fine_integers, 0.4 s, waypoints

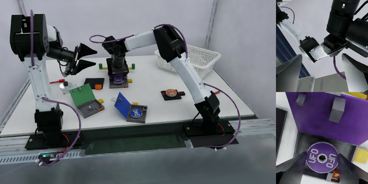R 415 54 39, 57 11 -81, 18 -98 0, 55. L 304 161 206, 10 -90 -42, 93 -7 37, 72. Camera -575 52 607, 82 -9 -56, -11 -99 0
41527,5437,3872,-29242,-2724,-9426,5468,30393,16053,20610,16739,12218,-6584,7218

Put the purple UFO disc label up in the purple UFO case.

41475,5388,2756,-29382,-2761,-9235,1422,30336,16060,20513,16804,12169,-6759,7288
